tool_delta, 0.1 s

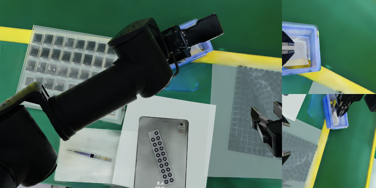R 274 757 133, -15 77 63, 97 0 23, 44. L 110 856 329, 37 85 38, 38 24 -89, 8. Camera 912, 0 97 22, 100 0 0

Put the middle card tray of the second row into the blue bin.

L506494471498501501532
